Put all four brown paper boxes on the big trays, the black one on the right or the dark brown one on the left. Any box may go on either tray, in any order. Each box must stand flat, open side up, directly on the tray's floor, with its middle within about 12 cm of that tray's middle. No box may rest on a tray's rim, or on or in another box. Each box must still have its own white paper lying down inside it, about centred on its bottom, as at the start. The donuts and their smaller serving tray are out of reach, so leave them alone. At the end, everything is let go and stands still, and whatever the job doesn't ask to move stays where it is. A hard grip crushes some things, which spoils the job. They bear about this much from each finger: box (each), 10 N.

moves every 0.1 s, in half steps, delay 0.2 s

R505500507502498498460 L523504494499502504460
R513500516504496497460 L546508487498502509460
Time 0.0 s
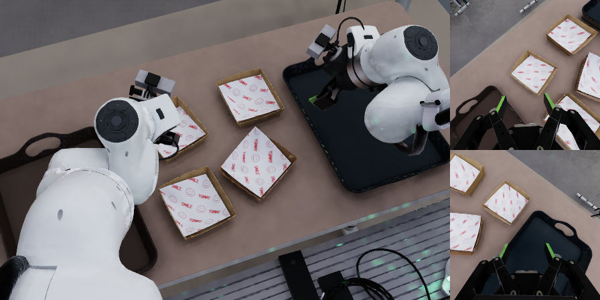C558 R559758457466586537552485584087e649647361 L461754422502586551596512476088e460645288

R518500523507492495460 L583512477495504519460
R518500523509490492460 L599514472495506527460
R516502521512486488460 L610514470493504530460
R516500521516482485463 L609514474494504532460
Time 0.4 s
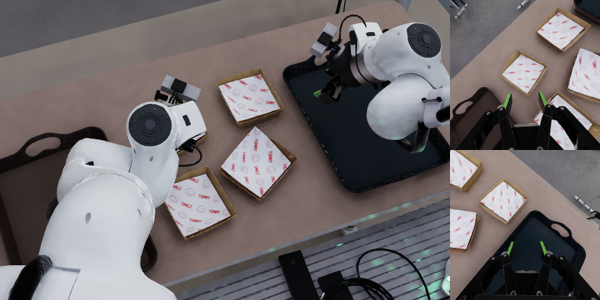C558 R562758460467586539547479586053e649647361 L476757417494587548593523471057e466645287

R514500522518482487473 L607514474494506532468
R516502521516482487484 L609516474496506531478
R518502521516480485494 L609518474493506530487
R516500521518480485500 L608516478494506532500
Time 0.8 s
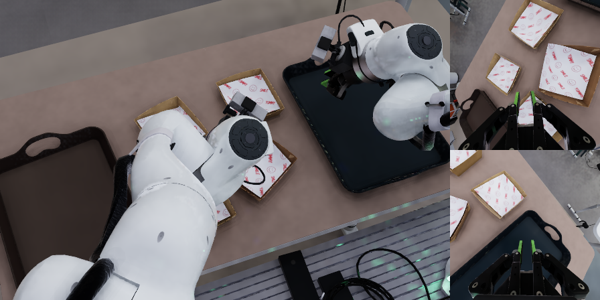C558 R566758464470584545532465588016e648647361 L500760410477586545584541464021e475647289

R514500522518482487500 L612516479494506532500
R516502521516482487500 L600518480493506528500
R510502512509490492500 L566510492497502517500
R508500513507492493500 L554510494497502517500
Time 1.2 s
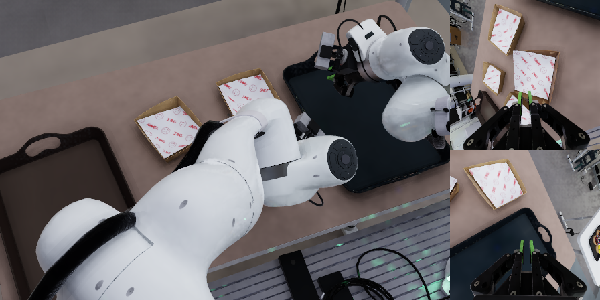C558 R569758469472582551514452586017e646648361 L523763404460581543570557457017e474649306

R511500514509490492500 L570506485498508525500
R516500521507492495500 L573502478498506523500
R513502518506494497500 L546504494499502514500
R506502509 L508500511
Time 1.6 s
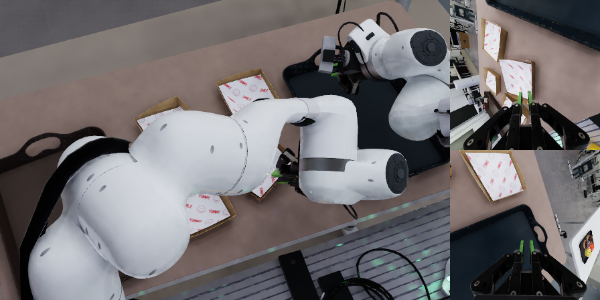C558 R572757472473580553507447584017e645648362 L537766400450576542559565453017e470656330

R501498504 L503498506
hold
hold
hold
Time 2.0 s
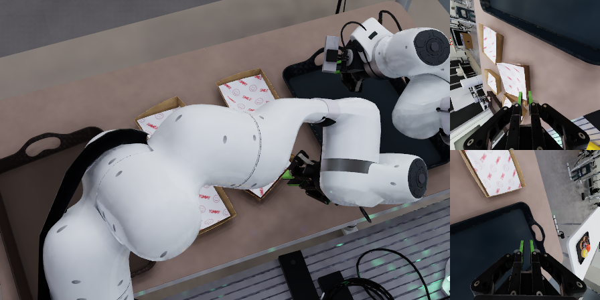C558 R572758473473580554505445584017e645648363 L538766401449575542558566452017e473660335

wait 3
L493512505
L486526511
L484538513498500498500
L486538513
L486530513499500496500
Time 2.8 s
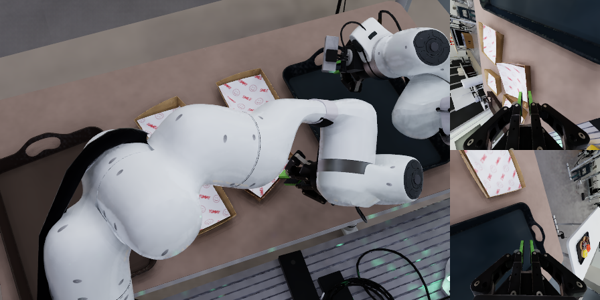C558 R572758473473580554505446584017e645648363 L536770403448575541558566452017e473660336

L488528510
L489526508
L491522508
L497514505
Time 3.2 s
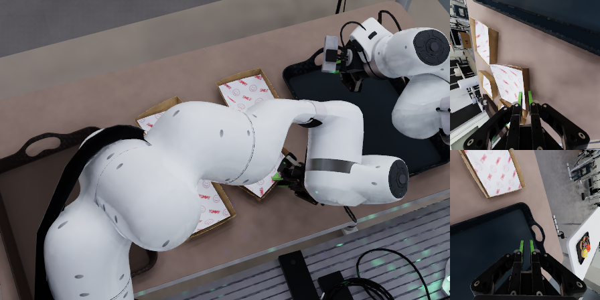C558 R572758473473580554505446584017e645648363 L533775405449576541559565452017e472662338

L500506502
hold
hold
hold
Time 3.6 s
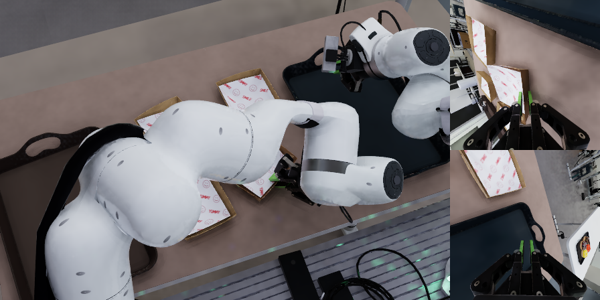C558 R572758473473580554505446584017e645648363 L532777406450576541559565452017e472662339

hold
L500500500498502498491
L498500500498502498491
L496498501500500500492
L496498501
L496494501
L493492505
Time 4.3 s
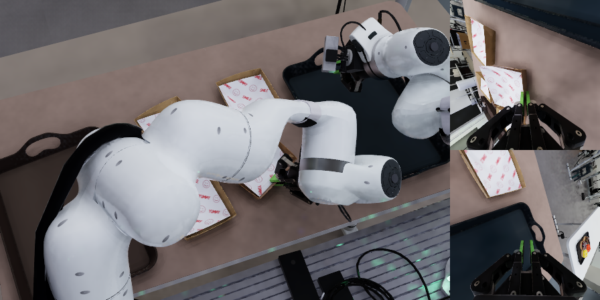C558 R572758473473580554505446584017e645648363 L532778406450576541559565451007e471662339

L491482508
L493476505
L494456501
L496444499
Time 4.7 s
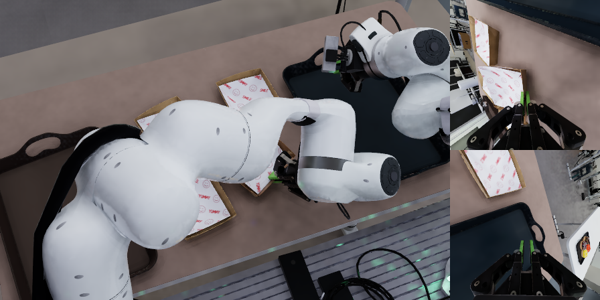C558 R572758473473580554505446584017e645648363 L531775408450576541559565452007e471660337

L498432498
L500434498
L500462498
L500490498
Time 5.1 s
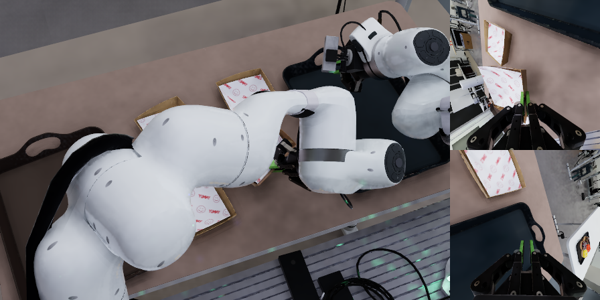C558 R572758473473580554505446584017e645648363 L530762408450576542559565452007e470656330

L499508496
L500504500
hold
hold
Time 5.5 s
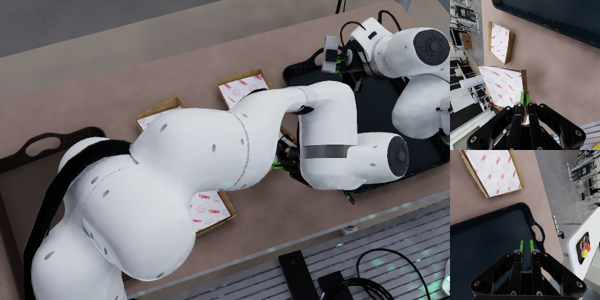C558 R572758473473580554505446584017e644648363 L530761407450576541559565452007e470654327

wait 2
R491502494 L482500493498494498500
R481504487502498498500 L465500486498490498500
R470506481503496495500 L436500473497476496500
R467506477503496495500 L420500464497468494500
R456508469505494495500 L400500455497462492500
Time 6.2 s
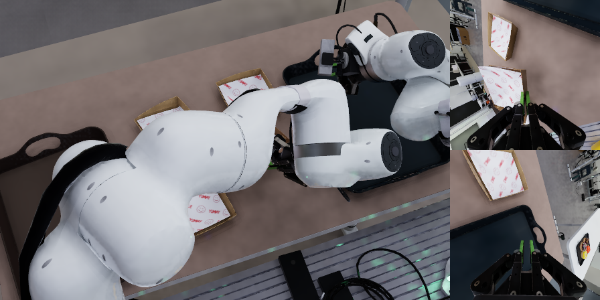C558 R569758471473580554504445583017e643648362 L525760406448577537563564455007e470653323

R449510465509492494500 L392500453497462492500
R446510463511492494500 L387502449497462492500
R448510463509492492500 L391500451496462491500
R444508461509492492500 L389502451494462491500
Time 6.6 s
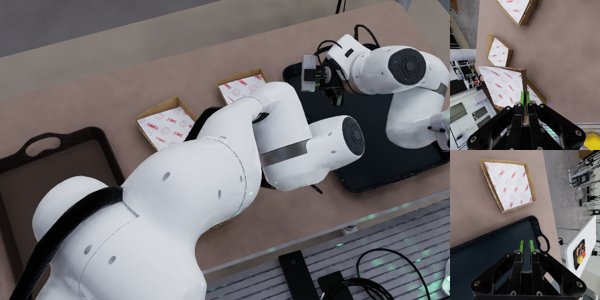C558 R559760464473578556497441581017e636649359 L503760397443580520575560474007e472648305

R445508463509492492500 L390502453494462491500
R449512467511492492500 L394504452497464492500
R447512465511490492500 L392502453497464492500
R447512465511490492500 L394502452497462492500
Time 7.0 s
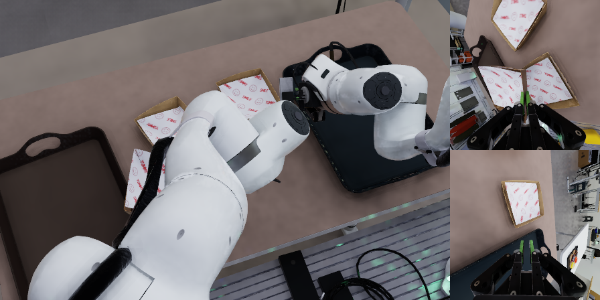C558 R546762455473576559487436576017e625652351 L476760387445584499584555498007e477647287

R446512463509492492500 L392500455496462491500
R454510472509492492500 L392502455494462491500
R459508475509492492500 L394504452496462491500
R472506483507494495500 L412516461497466492500
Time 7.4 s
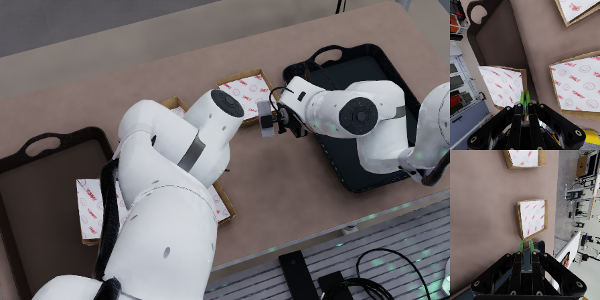C558 R534765447472574562477433570017e618656345 L452761377452586482583551522007e477648282

R477506486505496495500 L425526469497470494500
R484504491 L456542482497482496500
R486506492502498498500 L474550491498490498500
R495504497 L494548499
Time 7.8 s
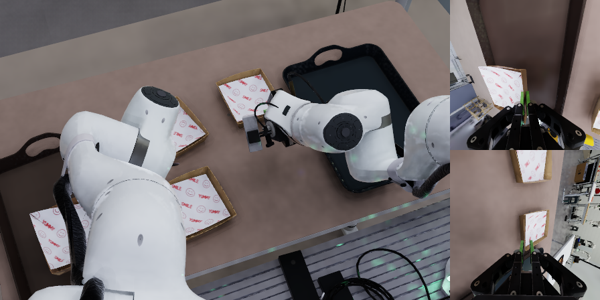C558 R529766443472572563472431567017e615658342 L436765370461587471579548538007e475647285

L498540500
R503500504 L500530502
L500526500
L500514502
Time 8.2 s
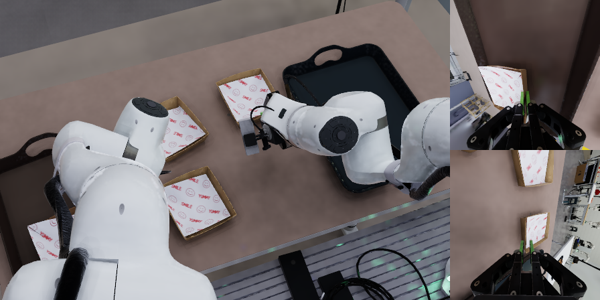C558 R528766442472572563472431566017e615659341 L435774369462587470578548539007e472646292

L500506502
L502500500
hold
hold
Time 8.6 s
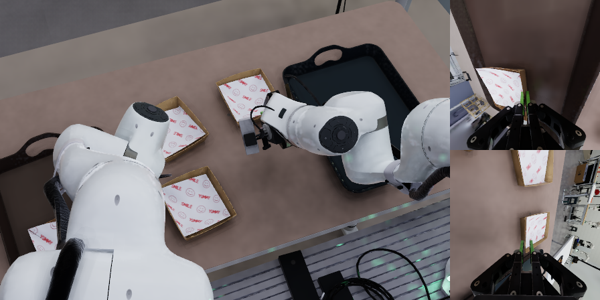C558 R528766443472572564471431566017e614659341 L435776370462587470578548539007e471646293

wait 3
R497508505 L500498500500500500510
R496516509 L500498500500500500510
R494520513 L505488503500500500508
R492518514 L507478507
R492516512 L514464510
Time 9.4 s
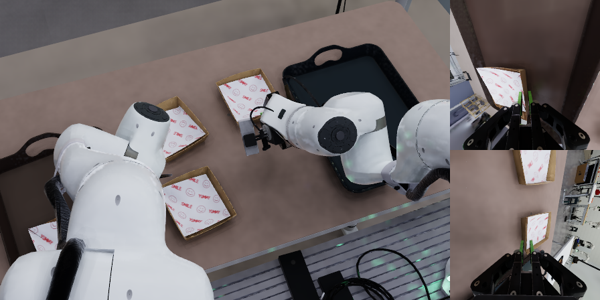C558 R528768444473572564471431566017e612660342 L435775370462587470578548539017e471646293

R492518512 L516458509
R492518512 L524452510500504500500
R492518512 L530450511502508500500
R492516512 L543460504502522502500
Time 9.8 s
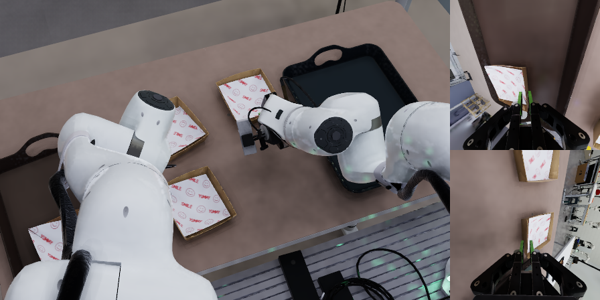C558 R527773446473572564471431566017e606663343 L438767372461587470579549538017e474647288

R494516511 L550472497503532504500
R494514509 L557488490505540507500
R493512507 L555494492507544507500
R493510507 L554500494507546507500
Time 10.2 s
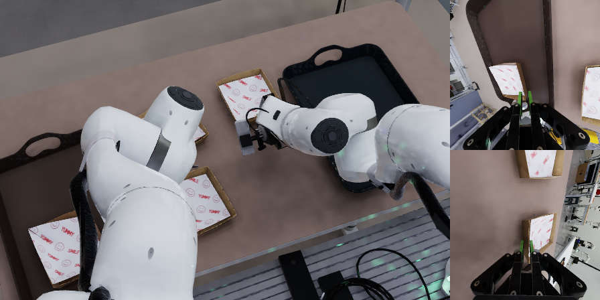C558 R526776449473572564471431566017e602666343 L448760373452586482584551521017e477649277

R493510507 L556500494505546505500
R495504505 L556500496505544507500
L554498496505544507500
L554500496505546507500
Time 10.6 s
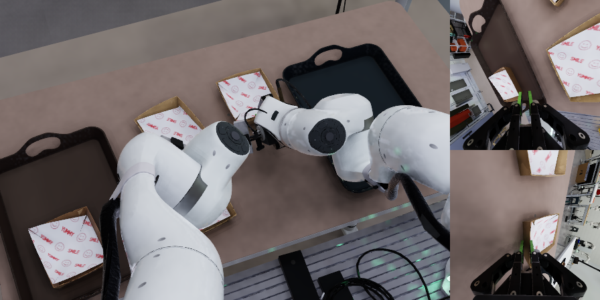C558 R525778450473572564471431566017e600668344 L461759372445584503584555494017e478653262

L554502494505546507500
L556504494507546507500
L556504496507546507500
L554504496505546507500
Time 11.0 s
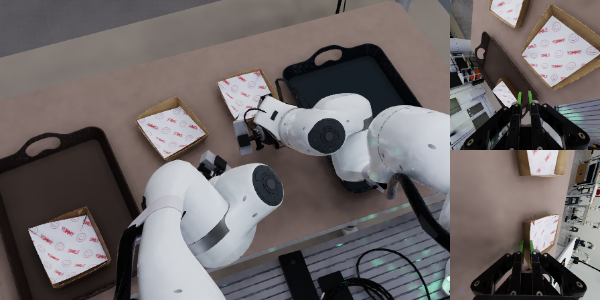C558 R525778450472572564471431566017e600668344 L473759371446580525574560469017e473657251

L554506496505544507500
L556510496505544507500
L556512496505546507500
L554518496505544505500
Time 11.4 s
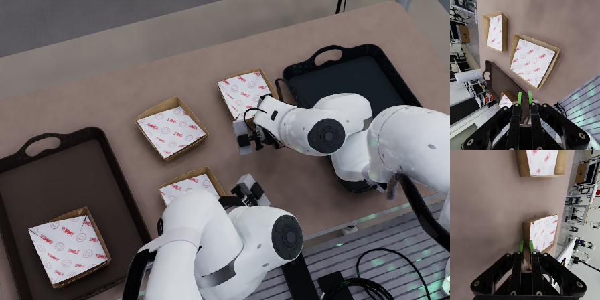C558 R525778450472572564471431566017e600668344 L486760370453576546556565449017e466660244

L552522497505542505500
L542524498505530505500
L534522498502520502500
L518512501500508500500e503488518
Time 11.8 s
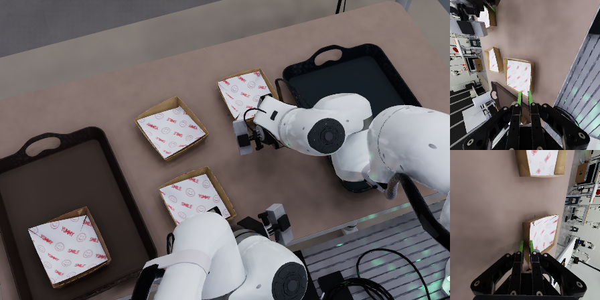C558 R525778450472572564471431566017e600668344 L496764369465572560536570438017e463661242

L506504501e499490514
hold
hold
hold
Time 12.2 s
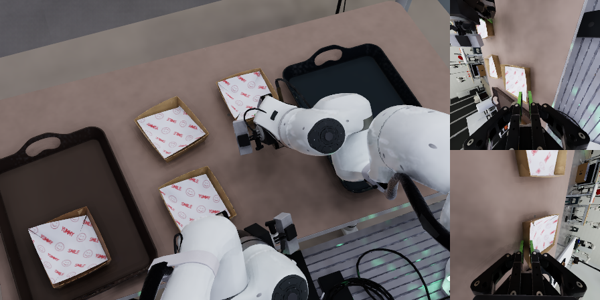C558 R525778450472572564471431566017e600668344 L499766369467572562534570437017e463660243

hold
R500500500500502500490 L497510505
R498500502500502500490 L494518511
R498500502500500500492 L493524516
R499500504 L495524517
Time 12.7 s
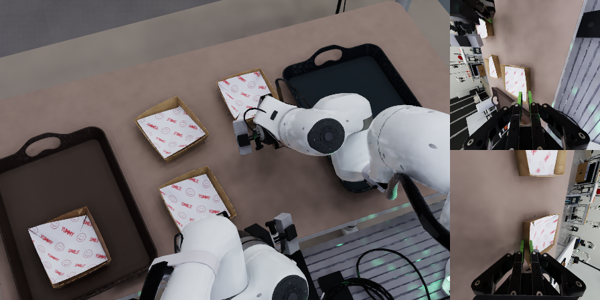C558 R525778450473572564472431566007e600668344 L498767369467572561534570436017e465660244

R497498507 L495522515
R496494509 L494522513
R496484509 L494522513
R496478509 L496522513
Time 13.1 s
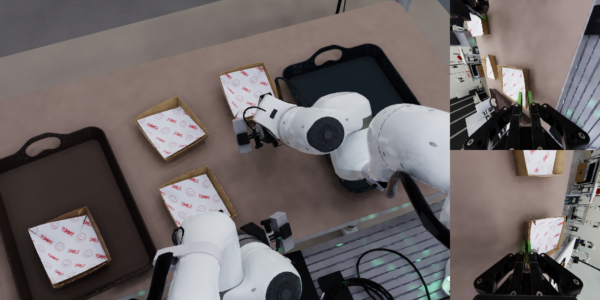C558 R525777451473572564472431566007e600667345 L496771372467572561534569436017e472659248

R497458507 L496520513e530490529
R499444506 L496518513e526490530
R500434502 L498516511
R502434500 L498512511
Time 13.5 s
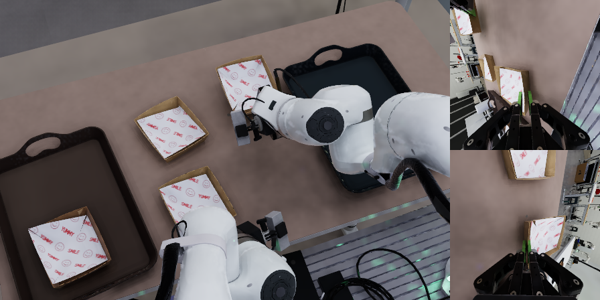C558 R524769453472572564472431566007e606662348 L495776375467572561534570437017e479658252

R502460498 L499506504
R502488498
R500504502
hold
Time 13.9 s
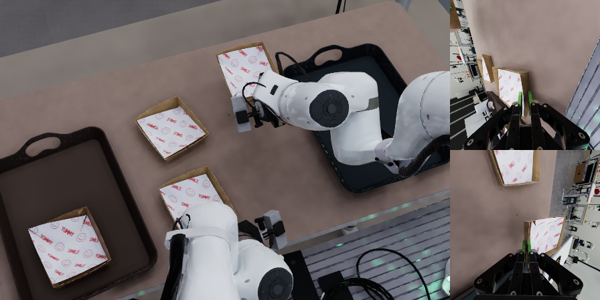C558 R524761452473572563472431567007e615657351 L495777376467572561534570436017e482657254

hold
hold
hold
hold
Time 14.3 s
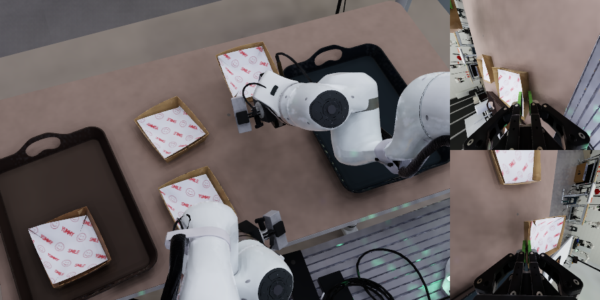C558 R524761453473572564472431566007e614657351 L495777376468572562534570436017e482657254

hold
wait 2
R517500493500506500500 L500500502500500502491
R534500488498514500500 L500500502500500502491
R553500476496528501500 L499500504502498500492
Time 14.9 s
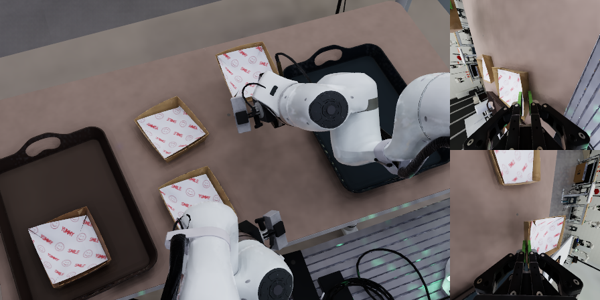C558 R525761453473572564473431567007e615657349 L494777376467572562533570436015e482657254

R558498475496538501500 L499500504
R560498475496544501500 L499498506
R560498475496546501500 L497492507e492492510
R560500475494546501500 L496482509e479490506
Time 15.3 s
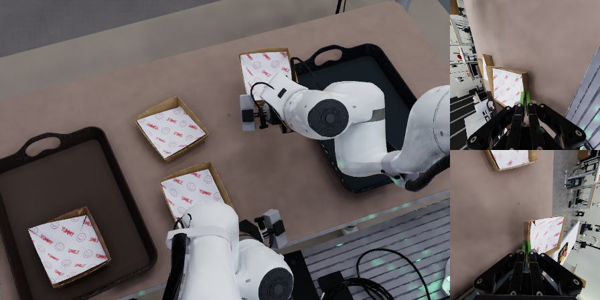C558 R536761448489574567492432573007e619656343 L494777376467571562534570437007e482657255

R560498475494546501500 L496476509
R560500475494544501500 L499458506
R560498475494544501500 L497444505
R558498475494546501500 L498432500
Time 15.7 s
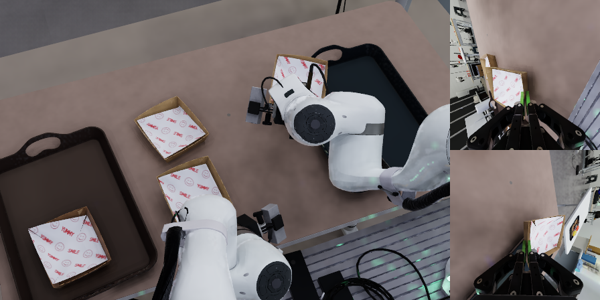C558 R549761444511576564519436574007e623657336 L494772379467571562534570437007e476656254

R558498475494546501500 L499434496
R556498473494546501500 L499462496
R558500473494546501500 L500488498
R558498473494544499500 L498506500e496492511
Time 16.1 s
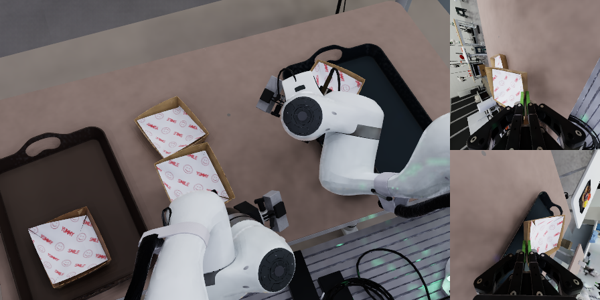C558 R561761439530579553545439565007e624657333 L494760379467571562534570438007e467657249

R558498475494544501500 Le494492511
R558502475494546501500
R557506475494546501500
R553516476494540501500
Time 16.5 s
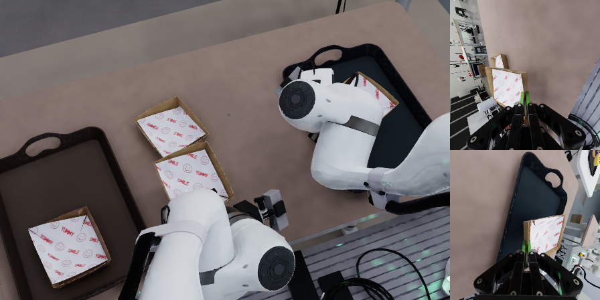C558 R573762433544581537566442548007e623658333 L493761379467571562534570437007e465657249

R551522478496536501500
R540536483498522500500
R526546489498510500500
R511548492 Le487494508
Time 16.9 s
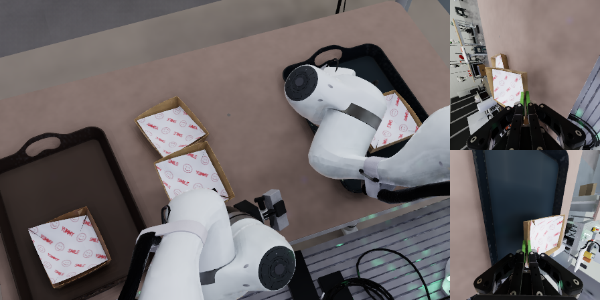C558 R583766429551583523576444532007e622658334 L493761379467571562534570437007e464657249

R504542497 Le486494511
R498530500
R500526500
R502514500
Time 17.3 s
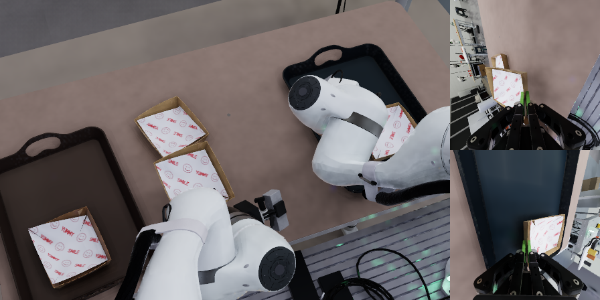C558 R584774428551583522577444531007e620658336 L493761378467571562534570437007e463656250

R502506500
hold
hold
hold
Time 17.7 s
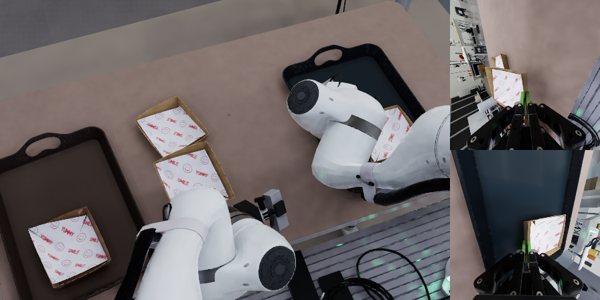C558 R584776429551583522577444531007e619658337 L493760379467571562534570437007e463656250

hold
hold
hold
hold
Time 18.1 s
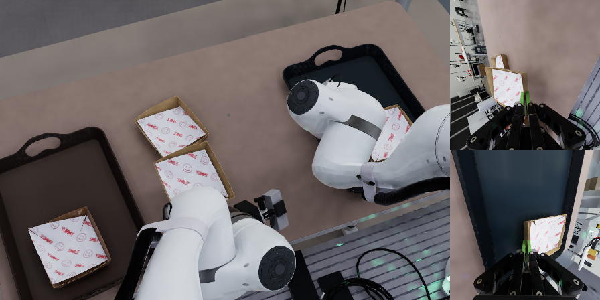C558 R584776429551583522577444531007e619658338 L493761379467571562534570437007e463656250

hold
R500498498500500500510 L483500505498494500500
R500498498500500500510 L466500512498488500500
R495490497500500500508 L443500523498474498500
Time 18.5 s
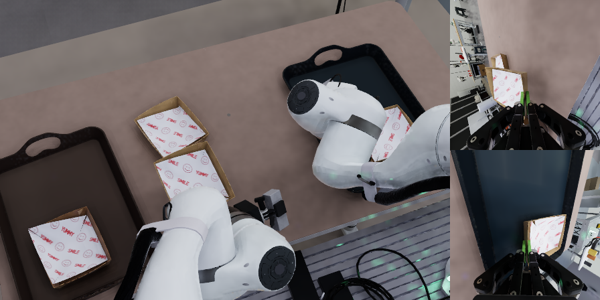C558 R584776428551583522577444531009e619658338 L492761379466571561535570438007e464655251

R491482498 L434498528499462496500
R485468495 L430498529497456496500
R482462493 L432500529497456496500
R466456494 L432500527497454496500
